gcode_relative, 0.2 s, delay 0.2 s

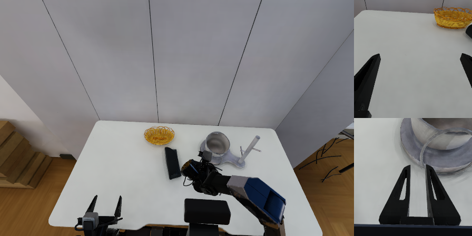R 344 -69 81, 86 -21 -47, -24 -97 0, 19. L 122 339 120, 100 5 -4, 5 -100 5, 97. Camera -57 73 831, 67 1 -74, 6 -100 3

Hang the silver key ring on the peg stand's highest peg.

T1 G91 G1 X8.5 Y-2.9 Z-9.0 A0.4 B0.5 C-0.1 S19.6
